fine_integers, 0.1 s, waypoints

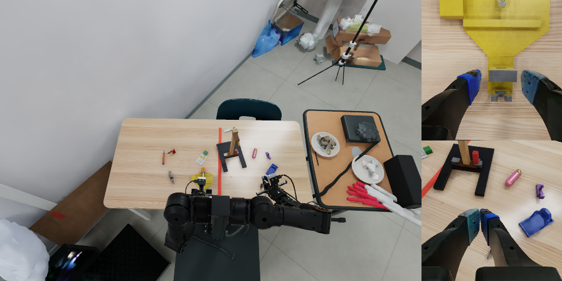R 231 -229 173, 80 37 -47, 42 -91 1, 0. L 180 93 38, 50 2 -87, 1 -100 -1, 41. Camera -160 24 1328, 46 2 -89, 4 -100 0
23073,-22893,17321,-24632,-5474,-14782,0,17980,9272,3755,-30196,-124,-8089,4077

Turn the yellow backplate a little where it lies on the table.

23039,-22915,17262,-24652,-5478,-14746,0,18178,9153,3527,-30298,-269,-8044,0
